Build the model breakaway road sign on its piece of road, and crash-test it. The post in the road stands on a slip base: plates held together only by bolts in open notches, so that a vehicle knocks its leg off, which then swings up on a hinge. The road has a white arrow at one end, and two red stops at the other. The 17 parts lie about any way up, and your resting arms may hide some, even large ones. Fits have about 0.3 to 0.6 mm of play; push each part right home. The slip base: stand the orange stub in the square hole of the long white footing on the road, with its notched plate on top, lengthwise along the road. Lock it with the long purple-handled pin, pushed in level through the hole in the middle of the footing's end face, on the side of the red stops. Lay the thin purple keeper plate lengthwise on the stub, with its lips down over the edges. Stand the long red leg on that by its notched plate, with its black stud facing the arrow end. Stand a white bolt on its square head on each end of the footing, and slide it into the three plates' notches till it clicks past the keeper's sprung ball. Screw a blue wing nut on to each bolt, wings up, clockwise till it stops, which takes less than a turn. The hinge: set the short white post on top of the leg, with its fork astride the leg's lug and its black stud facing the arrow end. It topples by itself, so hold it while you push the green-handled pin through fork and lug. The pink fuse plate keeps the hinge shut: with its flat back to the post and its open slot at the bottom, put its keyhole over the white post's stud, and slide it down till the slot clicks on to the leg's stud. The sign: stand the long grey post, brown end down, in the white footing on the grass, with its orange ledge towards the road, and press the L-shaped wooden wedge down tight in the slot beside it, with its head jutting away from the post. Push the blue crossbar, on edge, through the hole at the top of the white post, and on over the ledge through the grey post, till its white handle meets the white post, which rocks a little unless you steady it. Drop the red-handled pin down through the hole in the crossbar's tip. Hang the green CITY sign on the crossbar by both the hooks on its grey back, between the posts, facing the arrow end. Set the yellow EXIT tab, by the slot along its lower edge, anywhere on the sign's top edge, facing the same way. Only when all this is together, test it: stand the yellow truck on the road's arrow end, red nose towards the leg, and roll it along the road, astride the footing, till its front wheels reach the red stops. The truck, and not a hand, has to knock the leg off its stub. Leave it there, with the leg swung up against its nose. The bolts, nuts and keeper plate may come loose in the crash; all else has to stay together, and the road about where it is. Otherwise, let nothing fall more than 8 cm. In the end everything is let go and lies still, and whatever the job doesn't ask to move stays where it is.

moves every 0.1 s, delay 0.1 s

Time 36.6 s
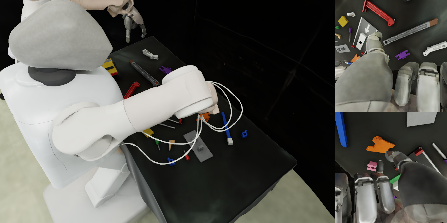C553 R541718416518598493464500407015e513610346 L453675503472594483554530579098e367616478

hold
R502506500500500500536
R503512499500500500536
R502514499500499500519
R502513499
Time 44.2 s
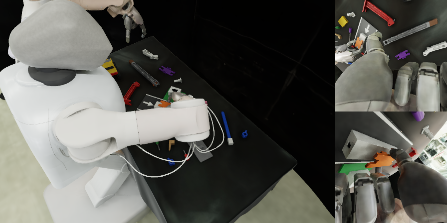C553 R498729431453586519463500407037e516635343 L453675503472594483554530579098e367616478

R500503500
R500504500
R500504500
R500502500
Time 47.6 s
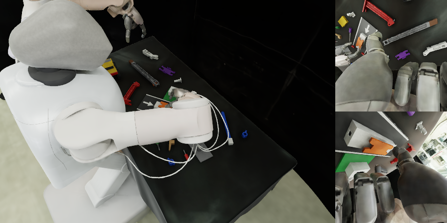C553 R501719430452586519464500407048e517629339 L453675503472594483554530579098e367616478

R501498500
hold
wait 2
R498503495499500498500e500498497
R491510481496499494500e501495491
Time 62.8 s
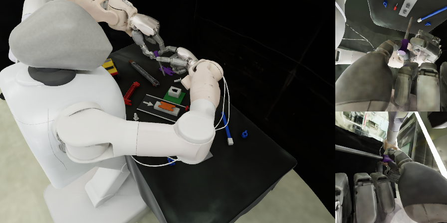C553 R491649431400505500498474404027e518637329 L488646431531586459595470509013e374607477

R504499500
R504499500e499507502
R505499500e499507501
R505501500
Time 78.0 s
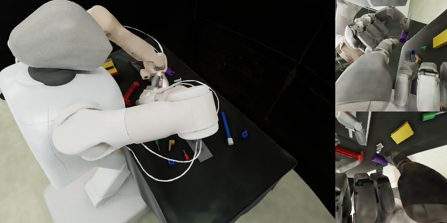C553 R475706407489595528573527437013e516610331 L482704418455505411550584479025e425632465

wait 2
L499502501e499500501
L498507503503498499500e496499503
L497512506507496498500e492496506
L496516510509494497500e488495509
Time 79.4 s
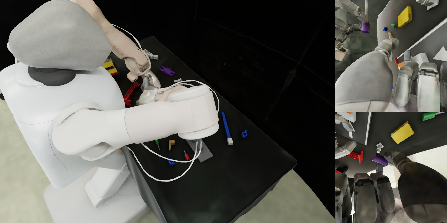C553 R475706407489595528573527437013e516610331 L477721433490548413555576536025e406626476

L494504519511484499500e476494507
L493501517509484499500e477495506
L493499515508486499500e479496504
L494499513506488500500e483497503
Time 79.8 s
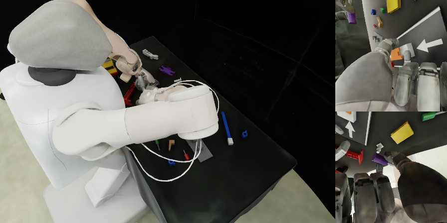C553 R475706407489595528573527437013e516610331 L474723440511561422545567559025e396623479

L496498509504491500500e488498502
L497499505502495500500e493498501
L498500502e497499500
hold
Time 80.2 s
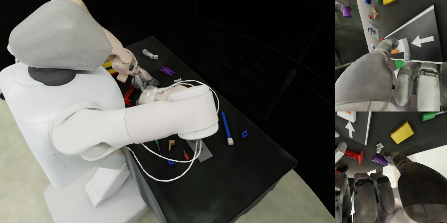C553 R475706407489595528573527437013e516610331 L473722443519565427538564567025e392623479

hold
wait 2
L502501500501498500500e502501500
L506505497503495500500e507504499
L509511493504492501500e512508498
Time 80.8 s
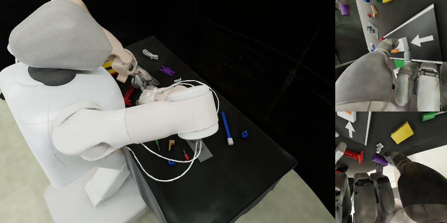C553 R475706407489595528573527437013e516610331 L473723443521566428536563569025e393623479

L510514490505488502500e516511497
L509515488505486502500e518513496
L507514487505486502500e518514495
L504512486504487503500e517514495
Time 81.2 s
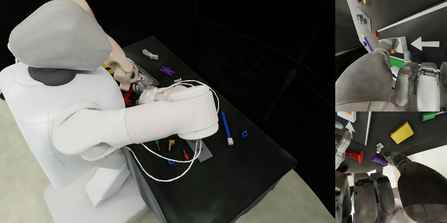C553 R475706407489595528573527437013e516610331 L477728440532572439521558579025e399628478

L501509488502489503500e513511496
L499506492501493502500e508507497
L499502496e503503499
hold
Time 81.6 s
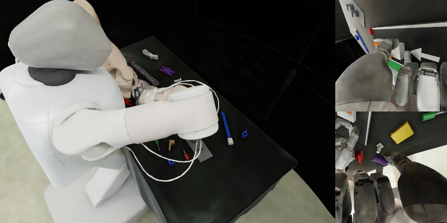C553 R475706407489595528573527437013e516610331 L478732436538575446508555583025e404632477

hold
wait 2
R510502511500508501490e502506499
R538509536501528504490e506523495
R577520551500551506490e508542489
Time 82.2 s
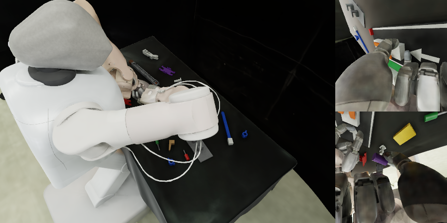C553 R480707412491595529565528429013e516613330 L478732435538575446508556583025e404632477

R610535536496565508490e507552483
R622548502491567510490e502551479
R606551473489557509490e499542480
R567538468491537505490e498527486
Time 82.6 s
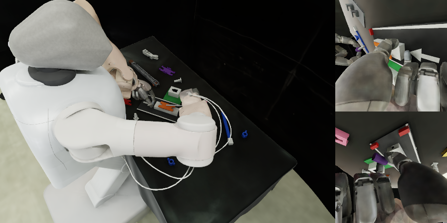C553 R525722422505597523479523405013e518632324 L478732435538575446508556583025e404632477

R524516484496514502490e499510494
R503503497
hold
hold
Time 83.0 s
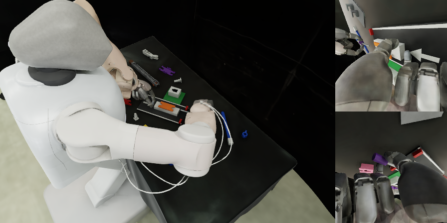C553 R536729416506599516458517411013e518638321 L478732435538575446508556583025e404632477

hold
R500507500e500504503
R500519500e499511507
R499521500e498512508
R499510500e499506504
hold
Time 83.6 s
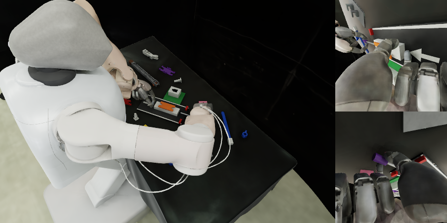C553 R536735415506599516458517411013e517641323 L478732435538575446508556583025e404632477

hold
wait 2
R499501501 L502500499
R498501501 L504500498
R498501501 L503500499
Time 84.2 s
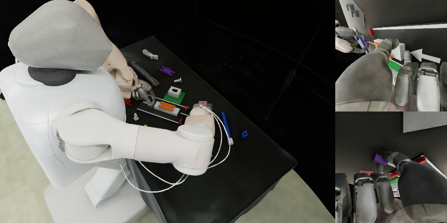C553 R536735416506599516458517411013e517641323 L478732435538575446508556583025e404632476

R498501501499500500490 L502500499e509493497
R497501502 Le511491497
R498501501 L502500500
R498502501 L501500500
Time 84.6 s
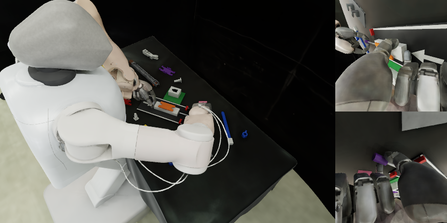C553 R535736416506599515458517411013e517641324 L479732435538575446508556583025e407630476

R497502501499501501490 L501500499
R498501501
Le507493497
L501500500e509492497
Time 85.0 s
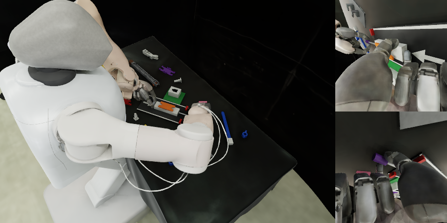C553 R534736417506599515458516411013e517641325 L479732435537575446508556583025e408630475

R499500500 L502499500
R498500500
R497500501
R497500501
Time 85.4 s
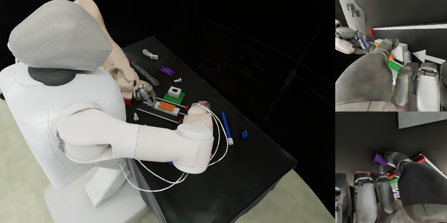C553 R533736417505599514458515411013e517641325 L479732435538575446508556583025e409628475

R497500501
R497500502
R498500501 Le505495498
Le505495498
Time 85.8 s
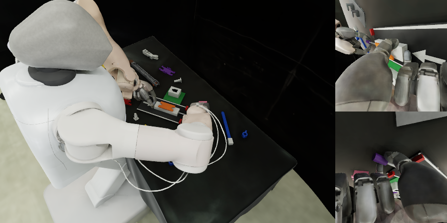C553 R532736417506599514457515411013e517641325 L479732435537575446508556583025e410628474

hold
hold
hold
R498500501
R497500501
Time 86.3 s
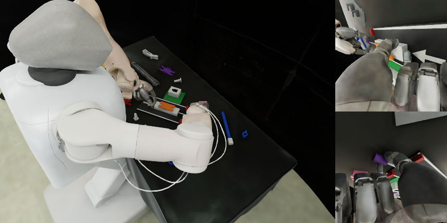C553 R532736417505599514457515411013e517641325 L480732435538575446508556583025e411627474

R495500502
R493500503
R496500502
R496500502
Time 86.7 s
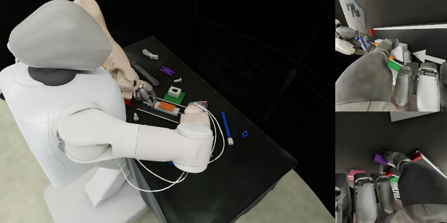C553 R530736418505599514457515411013e517642325 L480732435538575446508556583025e411627474

R495500502
R496500502
R496500502
R495500502
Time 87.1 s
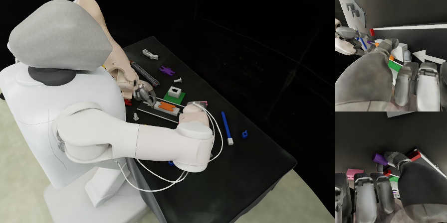C553 R529736419505599514457515411013e517642326 L479732435538575446508556583025e411627474

R496500502
R497500501
R497500501
R497500501
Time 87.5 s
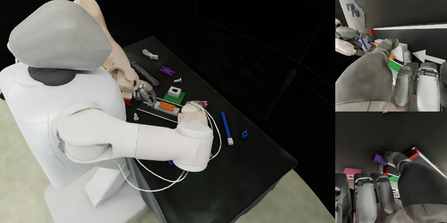C553 R527736419505599514457515411013e517642326 L479732435538575446508556583025e411627474

R497500501
R497500502
R497500501
R497500501
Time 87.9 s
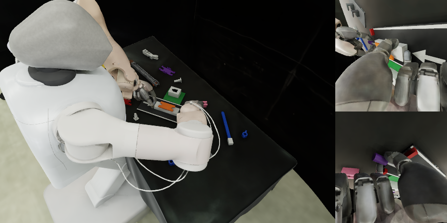C553 R526736420506599514457515411013e517642326 L479732435538575446508556583025e411627474

R497500501
R497500502
R496500502
R497500501
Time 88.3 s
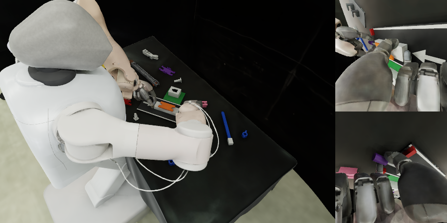C553 R525736421506599514457515411013e517642327 L479732435538575446508556583025e411627474

R498500501
R498500501
hold
hold
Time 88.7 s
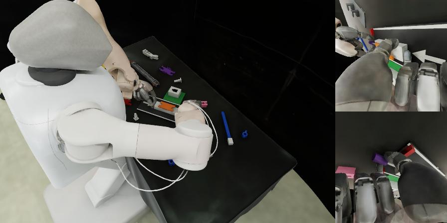C553 R524736421505599514457515411013e517642327 L479732435538575446508556583025e411627474

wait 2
R500500500499500500514
R500500500499500500512
R500500500500500500508
hold
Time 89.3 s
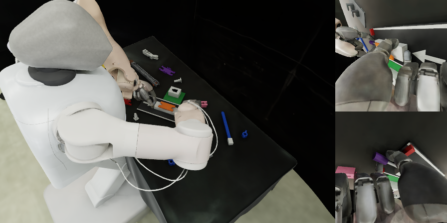C553 R524736421506599514458515411019e517642327 L479732435538575446508556583025e411627474

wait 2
R500498500
R500496499
R500493499
R500490499
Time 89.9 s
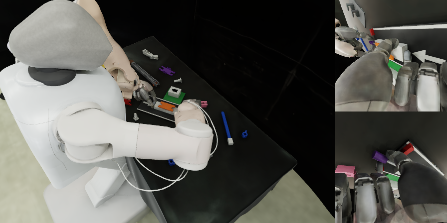C553 R523735421505599514458515411019e517641326 L479732435538575446508556583025e411627474

R500487499
R500486498
R501490499
R501496499
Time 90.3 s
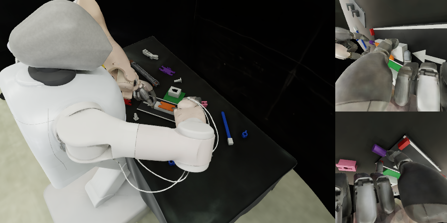C553 R523730421506599514458515411019e518638324 L479732435538575446508556583025e411627474

hold
hold
hold
R504502498499498500500
R508504497499495500500
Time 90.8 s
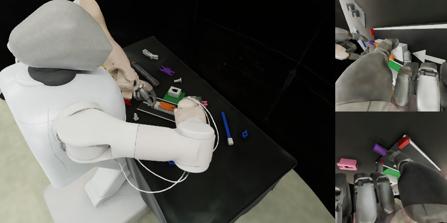C553 R523729420505599514458515410019e518638324 L479732435538575446508556583025e411627474

R510504496500493501491
R511505496500492501491
R512505496499492500500
R511505496499492501500
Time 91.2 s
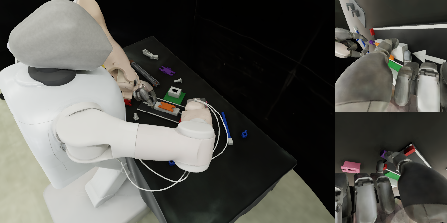C553 R528731418503599513467514407012e518638325 L480732435538575446508556583025e411627474

R511505496499492501500
R509504497499493501500
R507504498500494501494
R506505498500494500494
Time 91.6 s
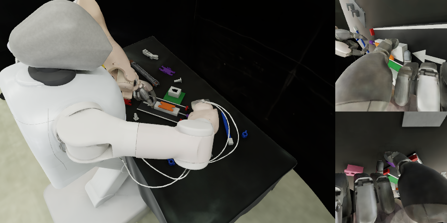C553 R533733417501599512477512403009e518639327 L479732435538575446508556583025e411627474

R500507500500496500500
R494508502500499500506
R491505503500500500505
R490501504
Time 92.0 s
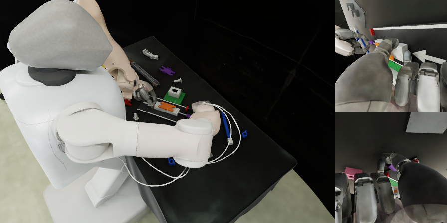C553 R533736417500599512481512403001e517641328 L479732435538575446508556583025e411627474

R490500504
R491500504500499500505
R494500503500499500505
R494500502
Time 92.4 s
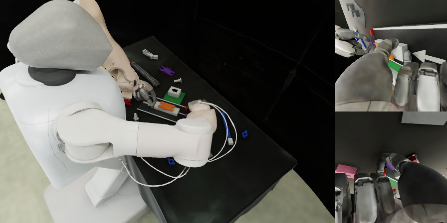C553 R529736418500599512481512402001e517641329 L479732435538575446508556583025e411627474

R493500502
R493501503
R495501502
R496500501
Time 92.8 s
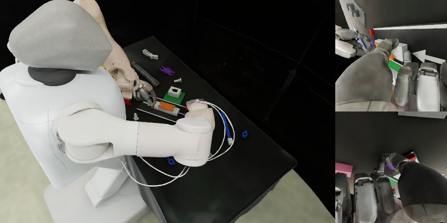C553 R527736419500599512482512402001e517641329 L479732435538575446508556583026e411627474

R495500501
R495501502
R495501502
R495500501
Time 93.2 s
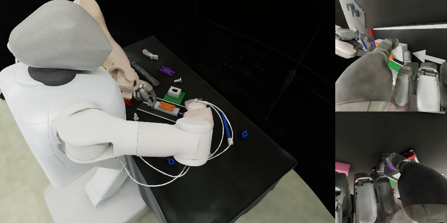C553 R525736420500599512482512402001e517641329 L479732435538575446508556583026e411627474

R496500501
R497501501
R496501501
R495500501
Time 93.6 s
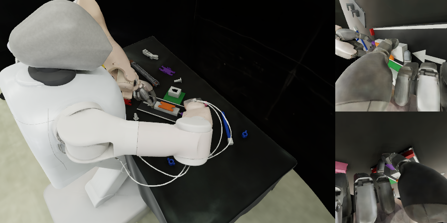C553 R524736421500599512481512402001e517641330 L479732435538575446508556583026e411627474

R495500501
R496500501
R497501501
R497501501
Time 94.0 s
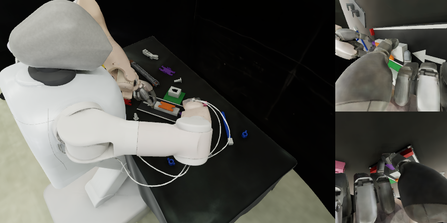C553 R522736421500599512481512402001e517641330 L479732435538575446508556583026e411627474

R496500501
R496500501
R497500501
R498501500
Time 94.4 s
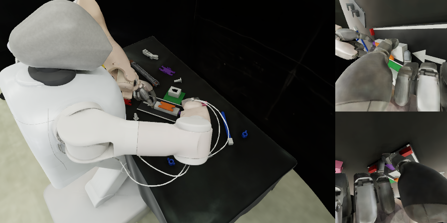C553 R521736422500599512482512402001e517641330 L479732435538575446508556583026e411627474

R499501500
hold
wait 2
R502495499 L500496500
R505491498 L500492500
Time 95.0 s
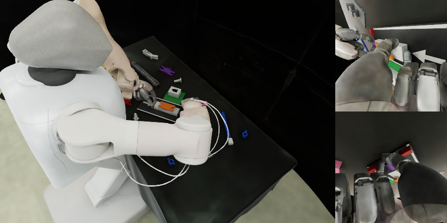C553 R521736422500599512482512402001e517640330 L479731435537575446508556583026e411627474

R505488498 L500491500
R503486498 L500491500
R503486499 L500491500
R503489499 L500493500
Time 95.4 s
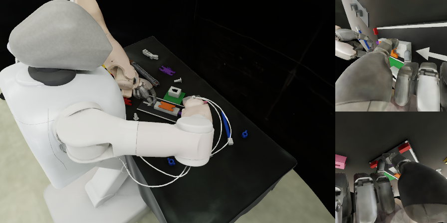C553 R522731421500599512482512402001e518638328 L480727434538575446508555583026e410624474

R501495500 L500496500
R500499500 Le503495498
Le503496498
hold
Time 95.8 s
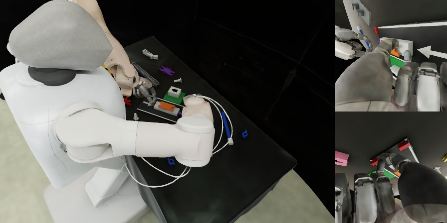C553 R523729421500599512482512402001e518637327 L480726435538575446508556583026e410622474

hold
hold
L502501504501501499500e499501500
L509502515503503497500e500501500
L518504529506505494500e501501500
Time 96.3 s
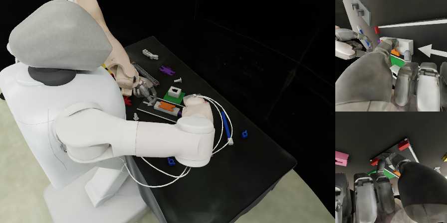C553 R523729421500599512482512402002e518637327 L481726436538576447509554583026e410622474

L523504541509507493500e502502499
L525504551512510493500e502502499
L524502559515512493500e502503499
L520501565516513494500e502503499
